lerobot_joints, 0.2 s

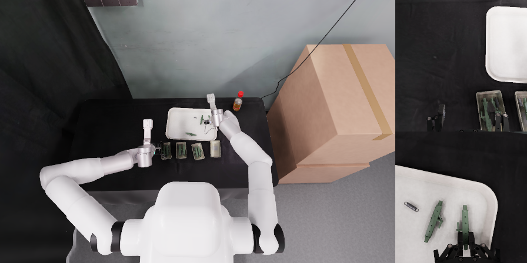R joints 72 10 -95 -35 106 43 -23, 642 -114 18, 41 7 -91, 18 -98 1, 9. L joints -86 52 115 -114 -122 1 59, 461 206 93, 58 5 -81, 8 -100 0, 70. Camera -4 -22 1184, 45 -1 -90, 1 -100 1
{"right_j1.pos": 72.3, "right_j2.pos": 9.7, "right_j3.pos": -95.2, "right_j4.pos": -34.7, "right_j5.pos": 106.4, "right_j6.pos": 42.6, "right_j7.pos": -22.6, "right_grip.pos": 13, "left_j1.pos": -86.4, "left_j2.pos": 52.1, "left_j3.pos": 115.2, "left_j4.pos": -113.7, "left_j5.pos": -122.2, "left_j6.pos": 1.3, "left_j7.pos": 59.0, "left_grip.pos": 98}

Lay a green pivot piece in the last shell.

{"right_j1.pos": 73.7, "right_j2.pos": 16.8, "right_j3.pos": -91.5, "right_j4.pos": -48.9, "right_j5.pos": 112.5, "right_j6.pos": 42.2, "right_j7.pos": -34.4, "right_grip.pos": 3, "left_j1.pos": -86.4, "left_j2.pos": 52.1, "left_j3.pos": 115.2, "left_j4.pos": -113.7, "left_j5.pos": -122.2, "left_j6.pos": 1.3, "left_j7.pos": 59.0, "left_grip.pos": 100}
